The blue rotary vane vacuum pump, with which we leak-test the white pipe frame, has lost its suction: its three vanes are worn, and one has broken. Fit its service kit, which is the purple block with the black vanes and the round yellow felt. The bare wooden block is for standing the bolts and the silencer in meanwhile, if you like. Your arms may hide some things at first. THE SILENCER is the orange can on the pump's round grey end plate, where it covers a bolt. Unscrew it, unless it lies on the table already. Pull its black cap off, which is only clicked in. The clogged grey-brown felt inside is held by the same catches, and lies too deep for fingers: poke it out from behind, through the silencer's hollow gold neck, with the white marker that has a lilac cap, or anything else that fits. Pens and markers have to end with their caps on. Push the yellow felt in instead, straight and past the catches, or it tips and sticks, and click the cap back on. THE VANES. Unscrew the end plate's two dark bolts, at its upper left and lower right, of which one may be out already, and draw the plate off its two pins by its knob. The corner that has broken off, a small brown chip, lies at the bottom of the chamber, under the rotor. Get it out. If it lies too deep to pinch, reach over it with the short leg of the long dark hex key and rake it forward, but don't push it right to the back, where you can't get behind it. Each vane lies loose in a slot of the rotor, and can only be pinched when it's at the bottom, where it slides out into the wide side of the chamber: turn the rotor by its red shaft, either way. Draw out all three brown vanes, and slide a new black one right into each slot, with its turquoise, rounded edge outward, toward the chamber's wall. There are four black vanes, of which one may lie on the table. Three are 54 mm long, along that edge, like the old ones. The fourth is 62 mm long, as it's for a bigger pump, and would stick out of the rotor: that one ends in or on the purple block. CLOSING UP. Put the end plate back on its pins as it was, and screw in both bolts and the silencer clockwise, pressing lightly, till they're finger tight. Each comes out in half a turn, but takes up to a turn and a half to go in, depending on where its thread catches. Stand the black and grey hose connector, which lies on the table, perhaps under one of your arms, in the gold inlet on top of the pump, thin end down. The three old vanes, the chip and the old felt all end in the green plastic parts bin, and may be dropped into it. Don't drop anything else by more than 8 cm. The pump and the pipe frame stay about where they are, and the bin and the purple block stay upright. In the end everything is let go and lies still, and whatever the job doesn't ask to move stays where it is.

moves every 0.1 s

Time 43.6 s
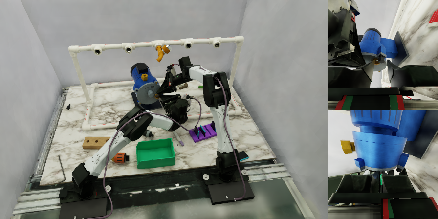C544 R491682474408540503540589524000 L497695476465499594518598508040

R497482513512501503500
R497482513512501503500
R497482513512501503500 L500500499500499500460
R497482513512501503500 L500500499500500500460
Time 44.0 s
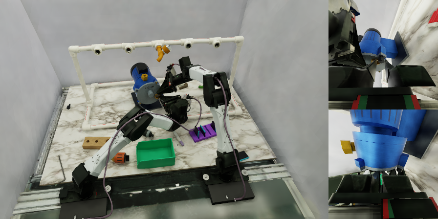C544 R491682474408540503540589524000 L497695476465499594517598508026

R497482513512501503500 L500500499500500500475
R497482513512501503500 L500500499500500500485
R497482513512501503500 L499500499500499500485
R497482513512501503500 L499500499500499500485
R497482513512501503500
R497482513512501503500
R497482513512501503500
R497482513512501503500
R497482513512501503500
R497482513512501503500
R497482513512501503500
R497482513512501503500
R497482513512501503500 L500500500508500480490
R497482513512501503500 L500499500515501461490
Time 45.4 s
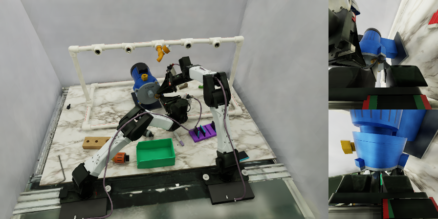C544 R491682474408540503540589524000 L497695476465499594519598508016

R497482513512501503500 L499499499522501443490
R497482513512501503500 L499499499525502435490
R497482513512501503500 L499499498527503431490
R497482513512501503500 L499499498528502429490
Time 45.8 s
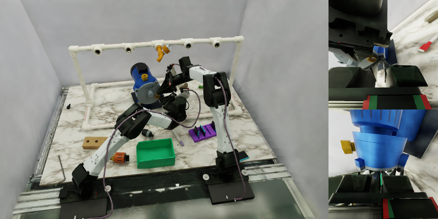C544 R491682474408540503540589524000 L497695476465499594566570526016

R497482513512501503500 L498498498528502427490
R497482513512501503500 L499498498528502426490
R497482513512501503500 L498499498528502427490
R497482513512501503500 L498499498528502427490
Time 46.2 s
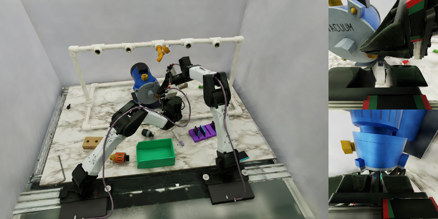C544 R491682474408540503540589524000 L497695476465499594594495535016

R497482513512501503500 L498499498528502427490
R497482513512501503500 L497499498528502428490
R497482513512501503500 L497499498527502428490
R497482513512501503500 L496499498527502429490
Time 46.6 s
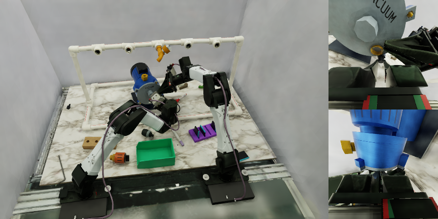C544 R491682474408540503540589524000 L497695476464498593565428524016

R497482513512501503500 L496499498519502449525
R497482513512501503500 L496499498511502469525
R497482513512501503500 L496499498505502485523
R497482513512501503500 L496499498503501492500
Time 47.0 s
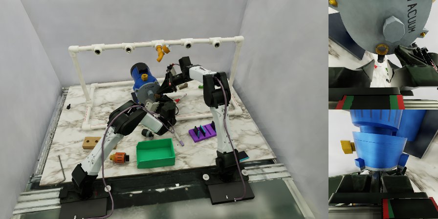C544 R491682474408540503540589524000 L497695476464499593537408513039

R497482513512501503500 L496499499501501496500
R497482513512501503500 L496499499
R497482513512501503500 L496498499
R497482513512501503500 L499496498
